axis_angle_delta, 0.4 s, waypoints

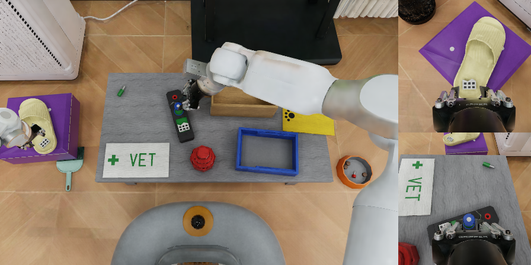R 553 59 365, 7 48 -88, 100 -5 5, 25. L 489 593 208, 19 23 -95, 77 -64 0, 46. Camera 155 -4 1198, 34 0 -94, -1 -100 0

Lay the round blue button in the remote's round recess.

right position: 0.6 0.1 -2.0; rotation: 0.29 0.59 0.76 2.6; gripper: 0.0
left position: 0.0 0.0 0.0; rotation: 0.86 -0.50 -0.02 0.1; gripper: 4.6
